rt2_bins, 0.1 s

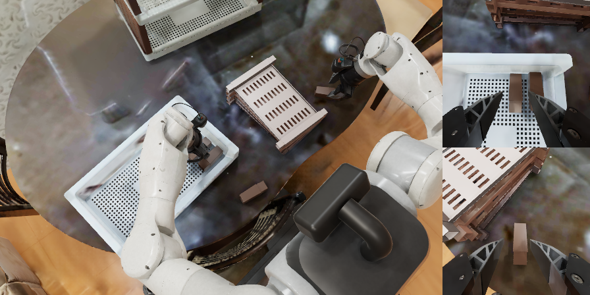R 295 -508 63, 31 22 -93, 58 -81 0, 48. L 456 -51 73, 1 -33 -94, -100 -3 0, 47. Camera 72 218 1209, 27 -26 -93, -70 -72 0

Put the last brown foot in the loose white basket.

0 127 127 126 128 129 128 101 128 128 128 128 128 128 103
